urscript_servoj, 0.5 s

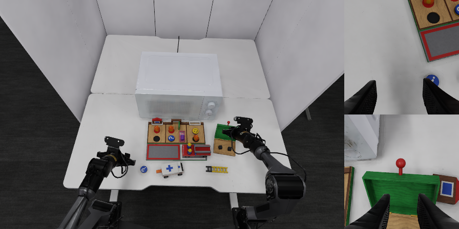R joints 1 90 -47 19 8 -11, 405 -288 128, 66 7 -75, -5 -99 -13, 30. L joints -14 54 -35 0 45 2, 226 259 192, 52 -11 -85, -21 -98 0, 50. Camera -93 47 1073, 52 -1 -85, 2 -100 2
servoj([0.0105, 1.5770, -0.8257, 0.3270, 0.1470, -0.1899]) # right
rq_move(177) # right
servoj([-0.2364, 0.9452, -0.6158, -0.0067, 0.7774, 0.0290]) # left
rq_move(127) # left

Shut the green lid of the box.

servoj([-0.2066, 2.0986, -1.6420, 0.4080, 0.9617, -0.2823]) # right
rq_move(174) # right
rq_move(128) # left
